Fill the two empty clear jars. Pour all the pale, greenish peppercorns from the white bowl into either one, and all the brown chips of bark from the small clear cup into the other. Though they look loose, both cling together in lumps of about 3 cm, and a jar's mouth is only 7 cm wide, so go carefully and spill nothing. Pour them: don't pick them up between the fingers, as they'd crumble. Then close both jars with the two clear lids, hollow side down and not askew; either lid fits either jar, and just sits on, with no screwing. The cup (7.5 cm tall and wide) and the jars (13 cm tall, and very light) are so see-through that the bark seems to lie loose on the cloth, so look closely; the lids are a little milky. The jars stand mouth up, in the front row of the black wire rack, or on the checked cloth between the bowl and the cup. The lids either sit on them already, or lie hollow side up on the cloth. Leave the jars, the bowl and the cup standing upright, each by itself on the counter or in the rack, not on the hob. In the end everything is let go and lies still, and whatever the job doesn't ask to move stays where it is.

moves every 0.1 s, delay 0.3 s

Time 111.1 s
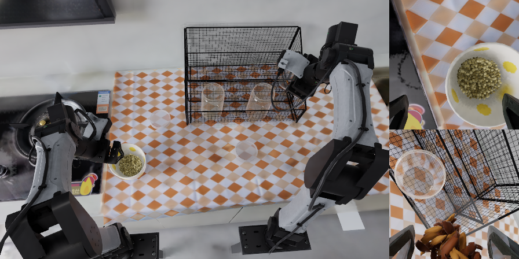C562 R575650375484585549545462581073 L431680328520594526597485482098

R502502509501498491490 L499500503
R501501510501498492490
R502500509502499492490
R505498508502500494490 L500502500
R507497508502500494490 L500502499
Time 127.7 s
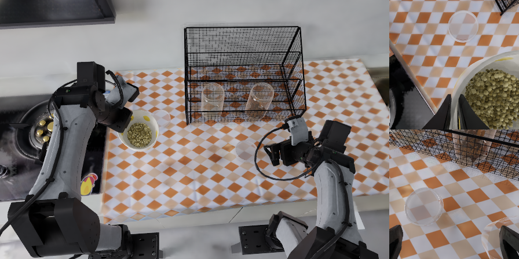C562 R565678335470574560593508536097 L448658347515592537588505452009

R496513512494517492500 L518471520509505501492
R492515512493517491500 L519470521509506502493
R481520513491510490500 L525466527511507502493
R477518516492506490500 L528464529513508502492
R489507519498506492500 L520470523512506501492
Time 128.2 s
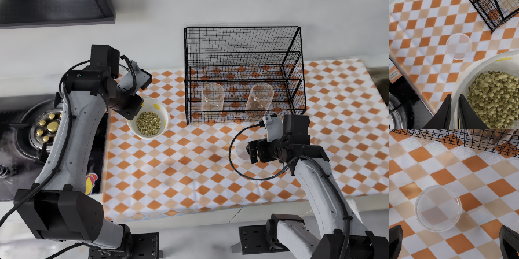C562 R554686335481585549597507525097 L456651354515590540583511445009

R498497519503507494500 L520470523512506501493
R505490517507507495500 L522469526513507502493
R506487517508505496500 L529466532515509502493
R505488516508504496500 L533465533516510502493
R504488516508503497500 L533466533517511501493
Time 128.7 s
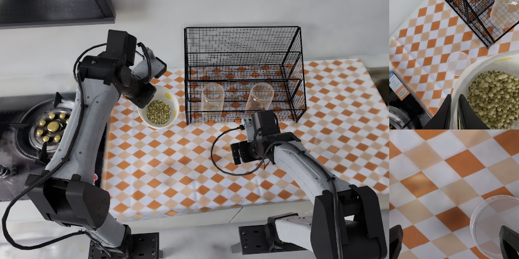C562 R545695335488593534597504523097 L465645361516588545577518439009

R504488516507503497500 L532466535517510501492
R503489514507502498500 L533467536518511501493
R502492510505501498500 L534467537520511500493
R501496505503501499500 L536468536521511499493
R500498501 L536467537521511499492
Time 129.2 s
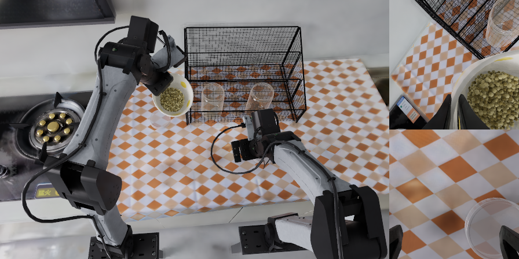C562 R546694337491592537598502521097 L478641371519584550568526431009

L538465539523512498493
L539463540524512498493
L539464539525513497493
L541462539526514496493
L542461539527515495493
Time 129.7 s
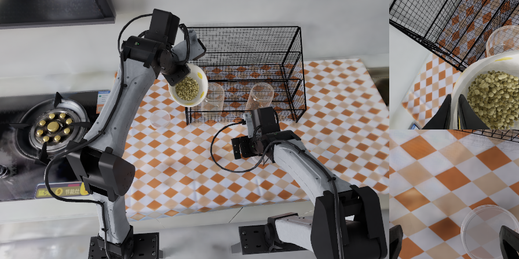C562 R547693339493591540598499519097 L491640380524579556557536426009

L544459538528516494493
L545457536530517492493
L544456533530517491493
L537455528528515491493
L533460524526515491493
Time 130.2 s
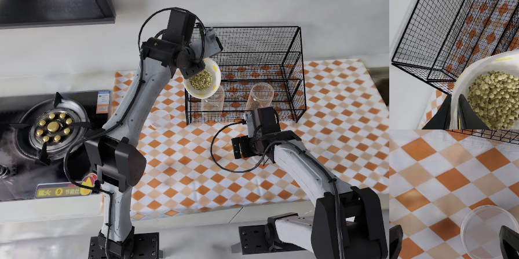C562 R547692339493591541598499519097 L503642391532571563544547424009

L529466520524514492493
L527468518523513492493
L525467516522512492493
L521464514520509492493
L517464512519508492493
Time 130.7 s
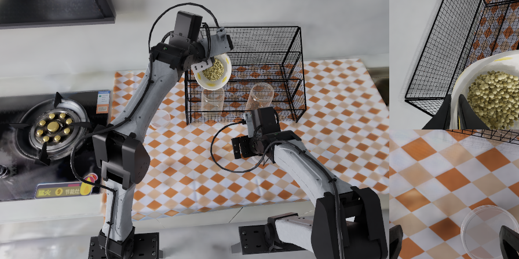C562 R547692339493591541598499519097 L513640398545557568535559427009

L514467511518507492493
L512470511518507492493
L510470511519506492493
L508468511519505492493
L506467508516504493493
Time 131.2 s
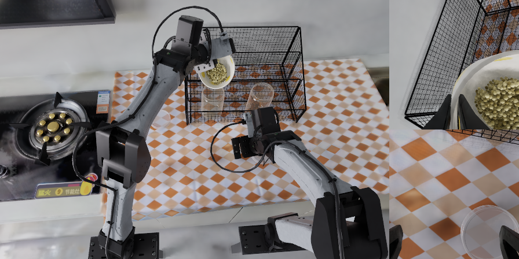C562 R547692339493591541598499519097 L517642400551551569532563429009

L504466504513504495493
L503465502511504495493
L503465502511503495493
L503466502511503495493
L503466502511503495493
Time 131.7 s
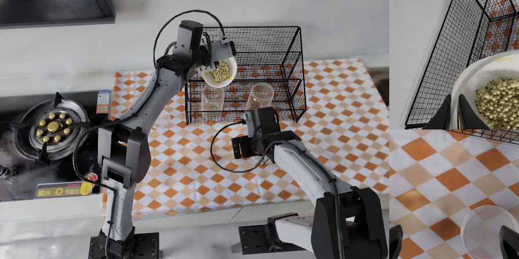C562 R547692339493591541598499519097 L519643403555545571532567433009

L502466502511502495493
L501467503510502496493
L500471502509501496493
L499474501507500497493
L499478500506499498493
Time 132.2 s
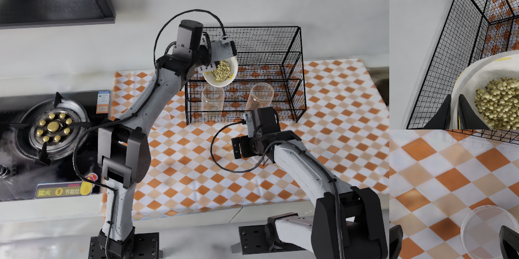C562 R547692339493591541598499519097 L520641403557542570531568434009

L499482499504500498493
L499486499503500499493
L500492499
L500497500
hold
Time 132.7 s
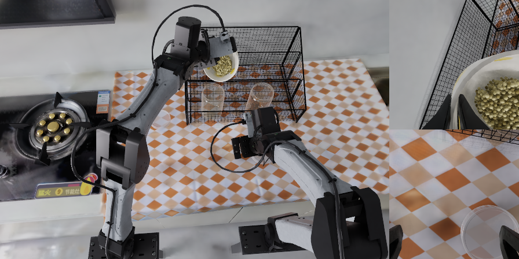C562 R547692339493591541598499519097 L520636403559536572532571438009

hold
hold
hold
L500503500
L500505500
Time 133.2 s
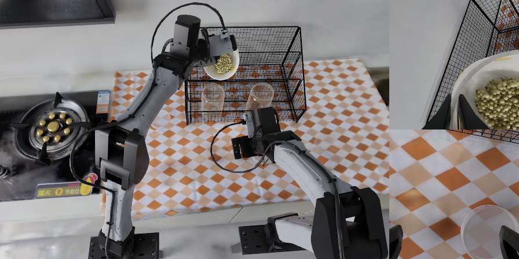C562 R547692339493591541598499519097 L520634403559535573533572439009

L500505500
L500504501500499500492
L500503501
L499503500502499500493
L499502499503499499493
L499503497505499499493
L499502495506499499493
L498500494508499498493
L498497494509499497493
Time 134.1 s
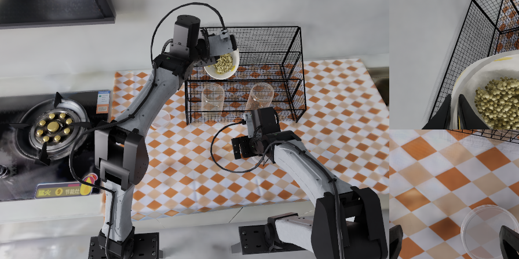C562 R547692339493591541598499519097 L520634403559534573533573440009

L498495494510499497493
L498494495511499497493
L498494495511499497493
L498494494510499497493
L498494494510499497493
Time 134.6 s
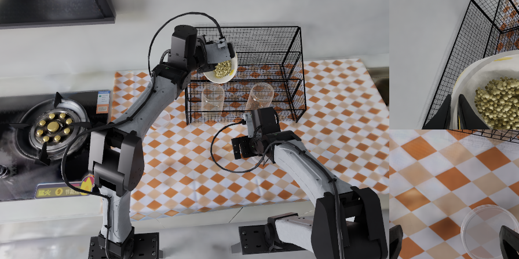C562 R547692339493591541598499519097 L519636401560529575534575444009

L499494494510499497493
L499494494510499497493
L499495494510499497493
L499496493510499497493
L499496493510499497493
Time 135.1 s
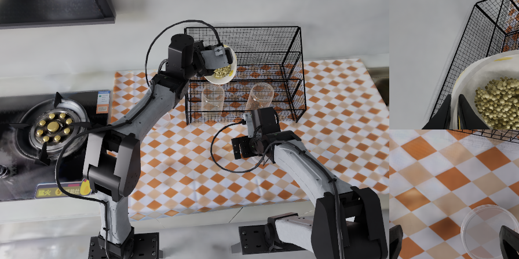C562 R547692339493591541598499519097 L518636398560521577536579450009

L499495493510499497493
L499494492510499497493
L499493492510499497493
L499493491510499497493
L499493491510498497493
